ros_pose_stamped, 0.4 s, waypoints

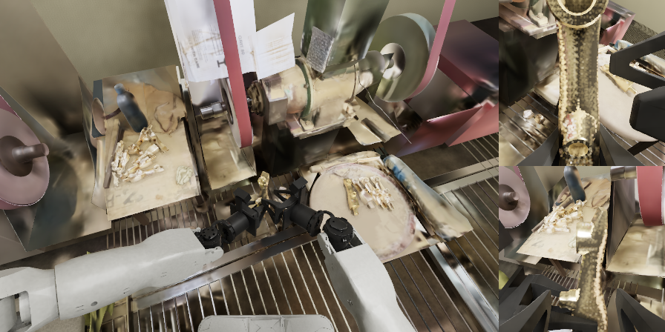R 472 -5 303, 63 71 -30, 64 -70 -31, 53. L 473 17 245, 65 -70 -31, -63 -72 31, 27. Base. Camera 160 61 963, 54 0 -84, -1 -100 0
right_pose: {position: {x: 0.4721, y: -0.0051, z: 0.3027}, orientation: {x: -0.781, y: -0.205, z: -0.491, w: 0.327}}
right_gripper: {position: 0.0529}
left_pose: {position: {x: 0.4731, y: 0.0166, z: 0.2454}, orientation: {x: 0.784, y: -0.199, z: 0.494, w: 0.321}}
left_gripper: {position: 0.0274}
base: {forward: 0.0000, left: 0.0000, turn_left: 0.000}

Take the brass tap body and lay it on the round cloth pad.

right_pose: {position: {x: 0.4930, y: 0.0155, z: 0.2947}, orientation: {x: -0.781, y: -0.203, z: -0.492, w: 0.327}}
right_gripper: {position: 0.0125}
left_pose: {position: {x: 0.4730, y: 0.0165, z: 0.2452}, orientation: {x: 0.784, y: -0.199, z: 0.493, w: 0.321}}
left_gripper: {position: 0.0000}
base: {forward: -0.0003, left: 0.0001, turn_left: 0.000}
